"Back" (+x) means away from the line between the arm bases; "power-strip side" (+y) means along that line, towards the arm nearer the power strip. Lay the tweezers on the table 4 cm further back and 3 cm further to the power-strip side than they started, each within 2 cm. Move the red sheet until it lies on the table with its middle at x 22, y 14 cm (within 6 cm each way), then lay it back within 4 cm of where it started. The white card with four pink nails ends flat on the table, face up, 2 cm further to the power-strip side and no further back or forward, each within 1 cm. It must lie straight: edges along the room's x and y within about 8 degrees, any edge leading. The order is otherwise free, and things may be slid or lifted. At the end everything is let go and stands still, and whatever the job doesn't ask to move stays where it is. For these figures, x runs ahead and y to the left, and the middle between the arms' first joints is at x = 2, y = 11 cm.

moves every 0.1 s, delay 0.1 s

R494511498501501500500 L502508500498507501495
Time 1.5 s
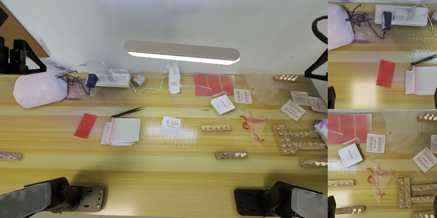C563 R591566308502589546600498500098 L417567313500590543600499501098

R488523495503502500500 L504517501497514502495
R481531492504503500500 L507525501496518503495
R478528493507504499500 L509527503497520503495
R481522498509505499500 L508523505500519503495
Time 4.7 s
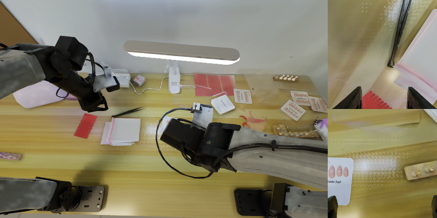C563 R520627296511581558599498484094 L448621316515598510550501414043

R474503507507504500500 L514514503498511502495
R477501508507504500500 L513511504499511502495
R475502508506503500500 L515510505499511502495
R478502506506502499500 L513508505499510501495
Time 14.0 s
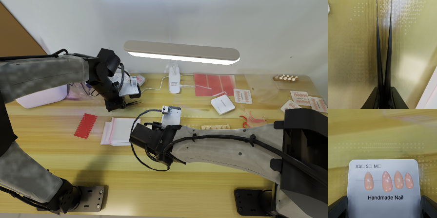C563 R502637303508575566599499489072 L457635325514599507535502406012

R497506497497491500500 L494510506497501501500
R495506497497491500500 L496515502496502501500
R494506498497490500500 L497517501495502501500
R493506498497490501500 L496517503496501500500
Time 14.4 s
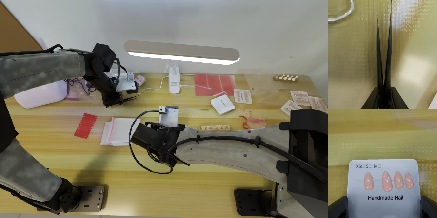C563 R500637304502575566600498499072 L455636327514599507534502406012

R496507497496492501500 L497518502496501500500
R498507497496495501500 L498518501
R500507496497497501500 L501517500
R501509496497498501500 L501517500
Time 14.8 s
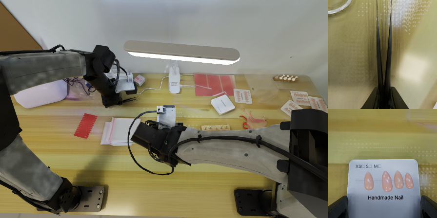C563 R498637304499575566600498503072 L454637328514599506534501406012

R502510495497498501500 L501517500
R502510495496499501500 L501517499
R503510495496499501500 L500516498
R502509495496499501500 L500515497497500500500
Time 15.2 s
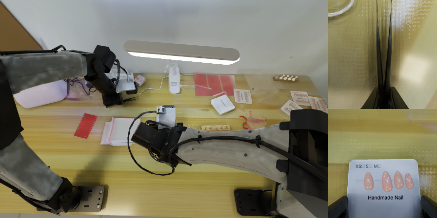C563 R498637304499575566600499503072 L454638329514599507533502406012

R502509495496499500500 L500515497497500500500
R503509495496499500500 L500513496
R503508496497499500500 L499509496
R503506497 L499505497
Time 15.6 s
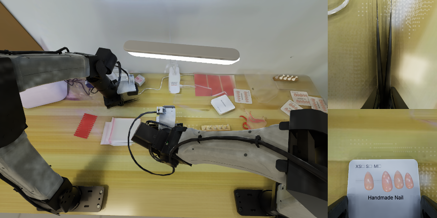C563 R499639303498576565600499504072 L454641328514599505533500406012

R501503499 L500501498
hold
hold
hold
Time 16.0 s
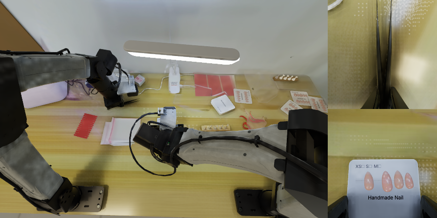C563 R499639303498577564600499504072 L454641328514599504533500406012

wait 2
R501501500 L500501499
R501503500 L500502499
R500502500500500500522 L500502499500500500521
R500502500500500500522 L499502499500500501521
R500502500500500500513 L499502500500500501513
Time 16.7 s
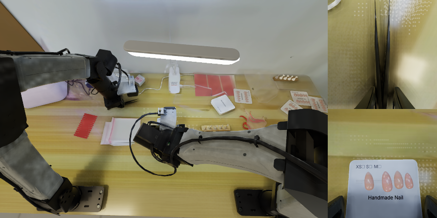C563 R499640303497577564600500505092 L455641327515599504533498406031

L498502502
L498502502
L498502502
R500495500 L498496502
R500489500 L498490502
R501482498497500499500 L498482502
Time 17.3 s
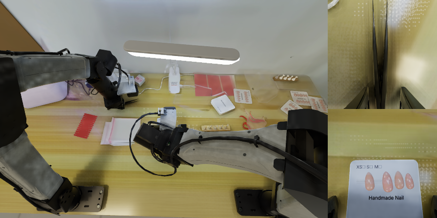C563 R499640303497577564600499505093 L455641327515599503533498406031

R502474496494500500500 L499473504
R503468495494500501500 L495470503501492502508
R506468495495501501500 L491468501501483503508
R518470493495500500500 L483470494501476504512
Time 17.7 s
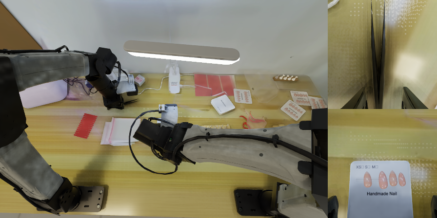C563 R500633302497579561600500505093 L454638326514599501537496407039

R527471492495500499500 L476471490500472504508
R537473492496500499500 L470476486500471504512
R543478490496500498500 L467482481498471504508
R536487490496499497500 L473487484499477504500
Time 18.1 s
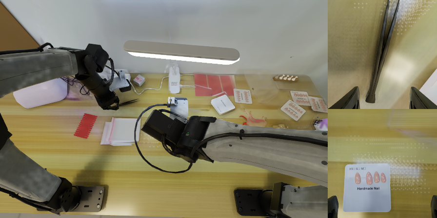C563 R510624301497581559600502503093 L447633322510599502560496420054

R535491492495499497500 L474488485499478504508
R537491493495498497500 L474489485499477504508
R534493493496499497500 L476489487500480504500
R535491493496498498500 L474490486500479504508
